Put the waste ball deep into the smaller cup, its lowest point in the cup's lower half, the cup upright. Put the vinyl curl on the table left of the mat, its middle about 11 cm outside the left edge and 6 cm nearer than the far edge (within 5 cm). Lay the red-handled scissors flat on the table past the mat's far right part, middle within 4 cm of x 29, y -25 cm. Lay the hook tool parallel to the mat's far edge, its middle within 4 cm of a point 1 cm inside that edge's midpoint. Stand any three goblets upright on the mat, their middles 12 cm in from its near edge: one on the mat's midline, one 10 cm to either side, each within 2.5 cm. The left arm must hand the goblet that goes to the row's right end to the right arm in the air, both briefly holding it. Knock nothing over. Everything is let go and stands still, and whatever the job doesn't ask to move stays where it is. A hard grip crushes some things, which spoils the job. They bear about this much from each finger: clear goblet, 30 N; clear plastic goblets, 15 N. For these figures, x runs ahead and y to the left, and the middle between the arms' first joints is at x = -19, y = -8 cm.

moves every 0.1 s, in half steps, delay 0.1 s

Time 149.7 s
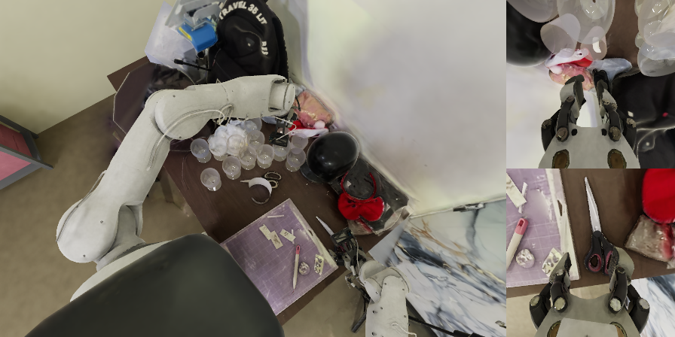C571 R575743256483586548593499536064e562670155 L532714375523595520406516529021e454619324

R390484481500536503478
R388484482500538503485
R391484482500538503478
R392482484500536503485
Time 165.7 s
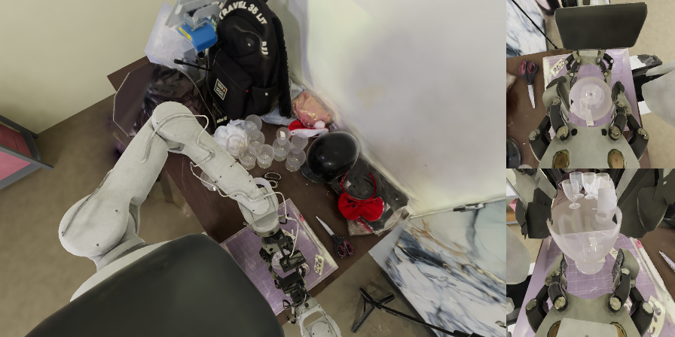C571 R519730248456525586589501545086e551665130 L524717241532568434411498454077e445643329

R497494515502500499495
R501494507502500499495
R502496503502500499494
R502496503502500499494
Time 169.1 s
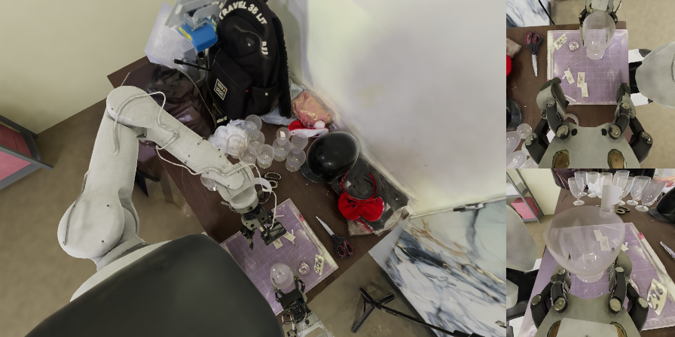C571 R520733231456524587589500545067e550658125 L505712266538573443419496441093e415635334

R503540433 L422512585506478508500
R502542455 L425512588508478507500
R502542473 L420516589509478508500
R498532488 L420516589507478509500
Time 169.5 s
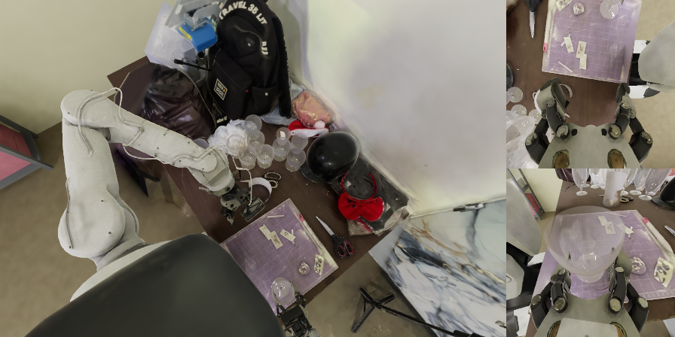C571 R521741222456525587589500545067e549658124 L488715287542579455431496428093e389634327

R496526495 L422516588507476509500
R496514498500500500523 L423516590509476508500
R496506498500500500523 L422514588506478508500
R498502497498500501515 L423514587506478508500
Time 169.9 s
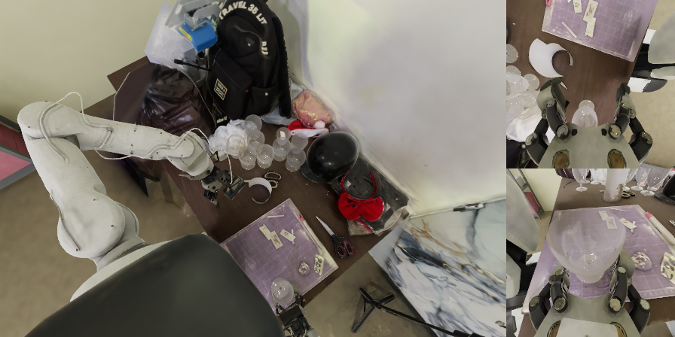C571 R521743222457525587589500545086e549660124 L474718303543583465441496419093e374632319

R498502497 L426516587508478507500
R505498481 L438514570505482506500
R514494466 L448512557505484506500
R526490449 L472506530502492503500
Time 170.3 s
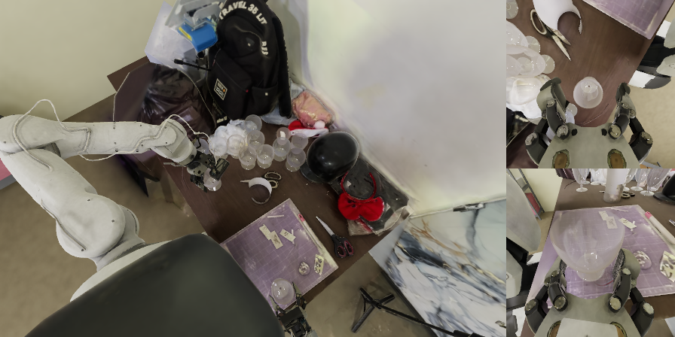C571 R523742217456524587589500545088e549656123 L460720319543587476453498412093e365630311

R530486438 L491502507e500488500
R533482430 Le504488505
R534476427
R533476435
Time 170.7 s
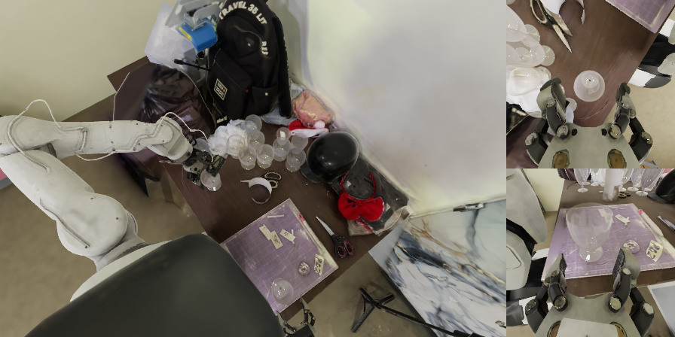C571 R529738206456524587589500545088e549649121 L459721319543587475454498411093e364629310

R528478445 L502498503
R513488469
R506498488
R499500498
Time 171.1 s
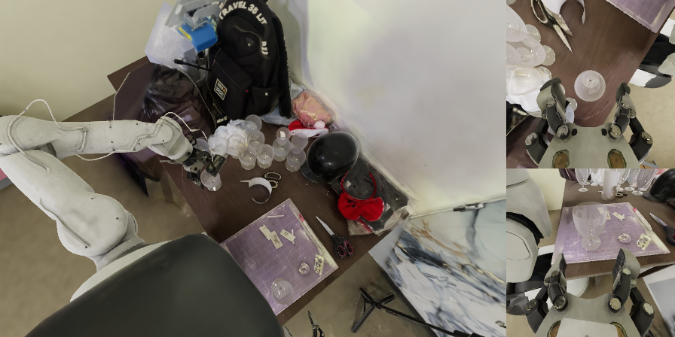C571 R532735199457525587589500545088e549643120 L459721319543587475454498411093e365629310

hold
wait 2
L501512502
L504526502
L500542497
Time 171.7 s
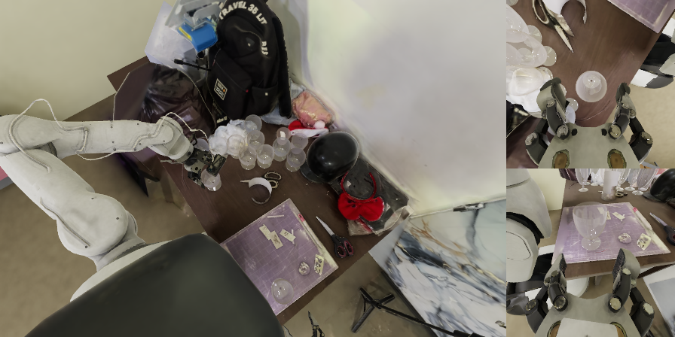C571 R532735199456525587589500545088e549643120 L460722320544587476454499411093e366629311

L496550495
L495548494
L493544495
L493534495
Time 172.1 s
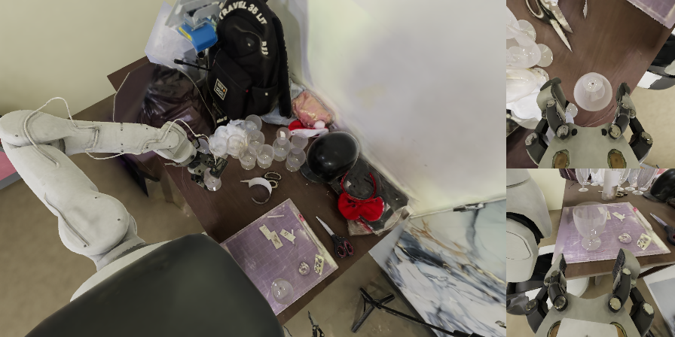C571 R532735199456525586589500545088e549643120 L461731320544587476453499411093e369631315

L493526495
L495516494498500501495
L495508494498500501495
L495504497498500501492
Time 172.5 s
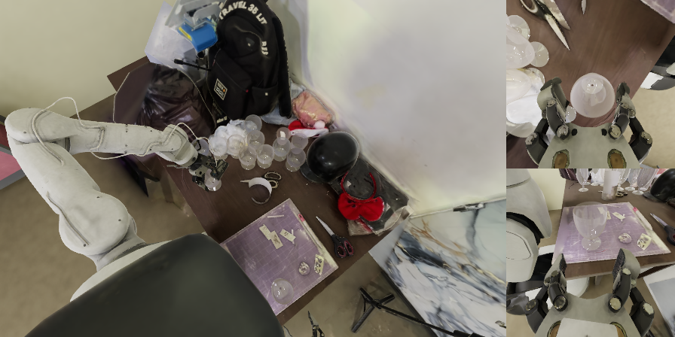C571 R532735199456525586589500545088e549643120 L461734320544587476453499412089e370631316

L495504497498500501492
L495504497498500501492
L496504495498500501492
L496502495498500501492
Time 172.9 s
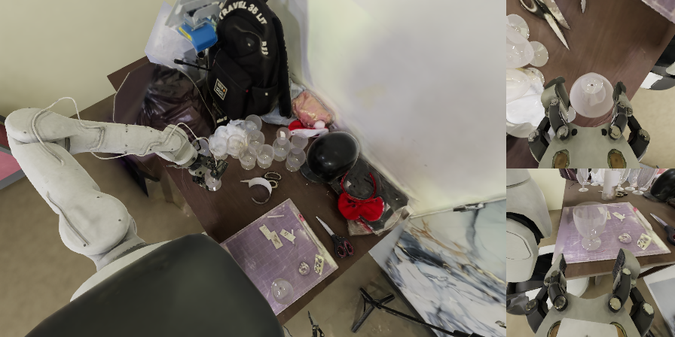C571 R532735199456525586589501545088e549643120 L460734320543587476453498411077e370631316

L498502497498500501492
L499500498500500500492
L499500498500500500495
L499502498500500500495
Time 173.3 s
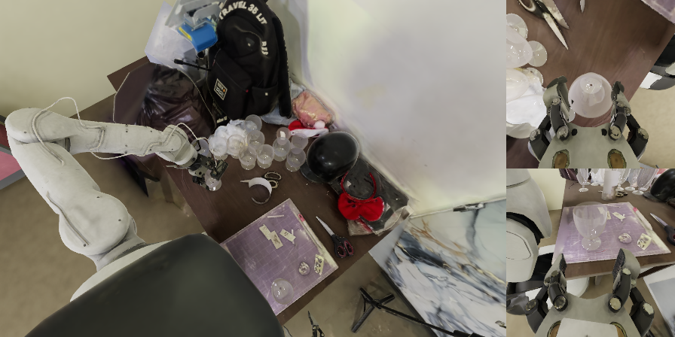C571 R532735199456525586589501545088e549643120 L460734320543587476453498412075e370631316

L500490500500500500506
L500478500
L502460503
L508450507
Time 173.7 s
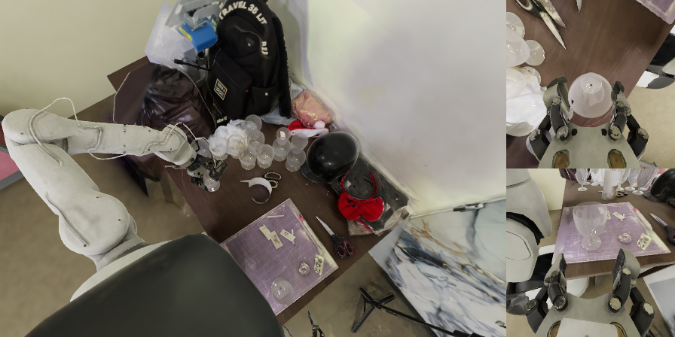C571 R532735199456525586589501545088e549643120 L459730319542587474453496412075e368631314

L509454508
L508460507
L508474507
L508488507
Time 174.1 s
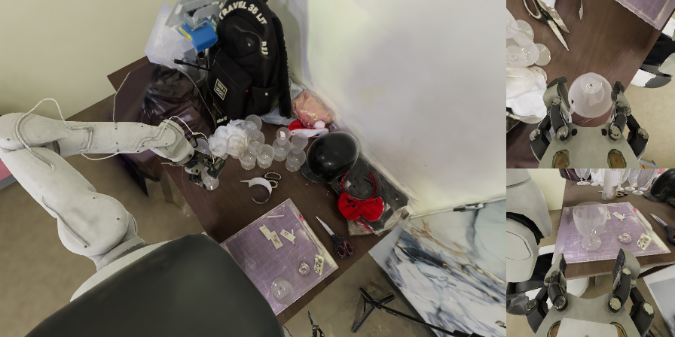C571 R532735199456525586589501545088e549643120 L459725319542587475454497412075e366630312

L507494505
L507494505
L507494505
L507494505
L505494503
L502496503
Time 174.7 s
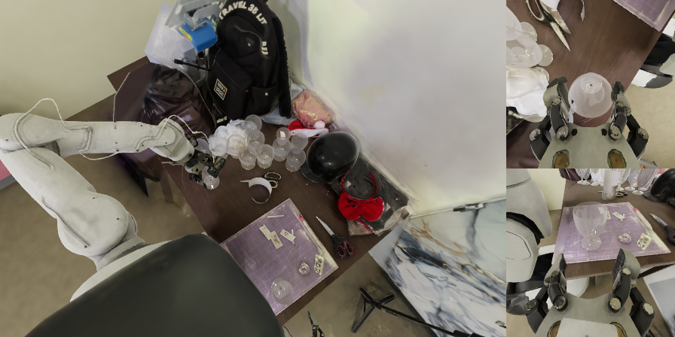C571 R532735199456525586589501545088e549643120 L460724319543587475453498412075e366630312

hold
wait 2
L516500475
L533500448
L549502414498504501500
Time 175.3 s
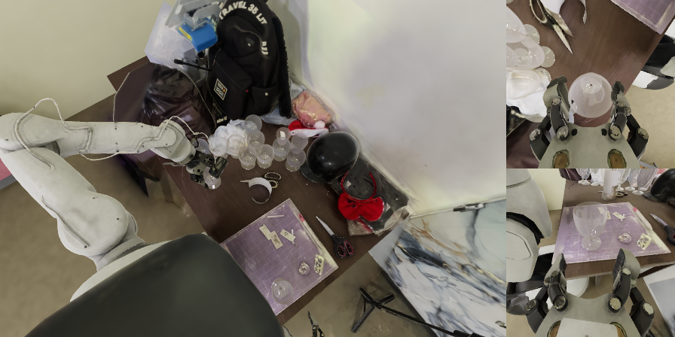C571 R532735199456525586589501545088e549643120 L464723316544587477454499411075e368630314

L557506398498506501500
L561506384496508501500
L563506380496506501500
L564506378497506502500
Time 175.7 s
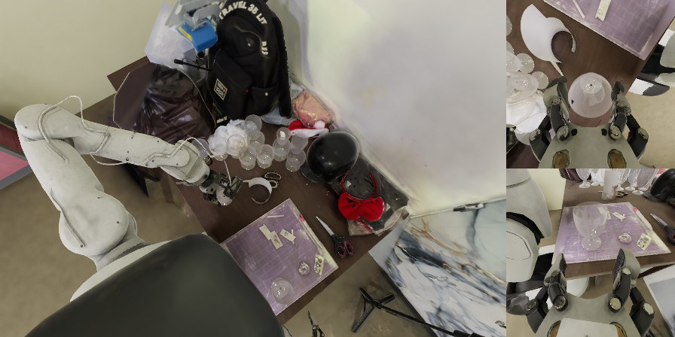C571 R532735199456525586589501545088e549643120 L478724297544587477453500412075e380634322

L561506377497508502500
L562506379497508502500
L563506380498508501500e627568531
L566502384499508498500e632576515
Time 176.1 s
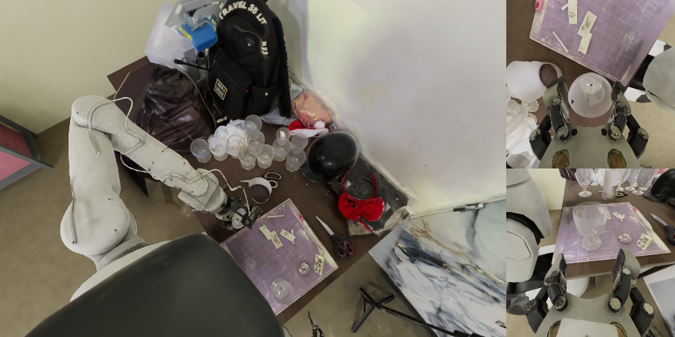C571 R532735199456525586589501545088e549643120 L491725274542588475450499413075e404643331

L567502382496506498500
L569502384497506500500
L568502387
L561510400498504501500
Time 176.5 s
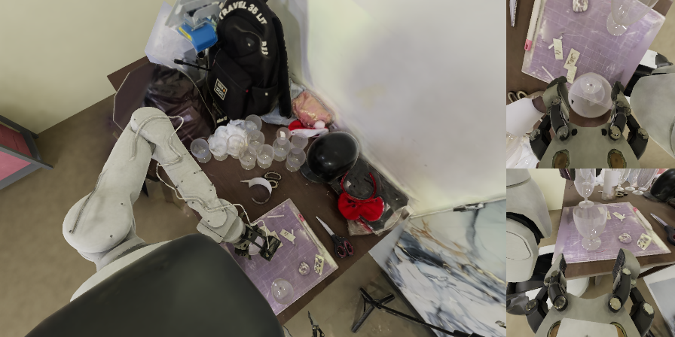C571 R532735199456525586589501545089e549643120 L505725251542587474448499414075e430656329

L551518413e592554449
L533530443500504500500e554546459
L520536461
L506536482
